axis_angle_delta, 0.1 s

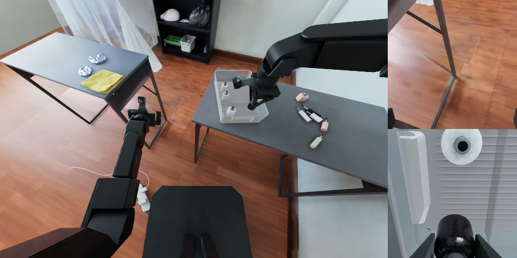R 544 -204 84, 0 0 -100, 100 0 0, 31. L 610 259 -72, 85 7 -52, 1 -99 -13, 99. Base. Camera 218 25 439, 50 0 -87, 0 -100 1

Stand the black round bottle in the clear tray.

right position: 0.2 0.6 -1.8; rotation: 0.08 0.07 0.99 1.5; gripper: 2.4
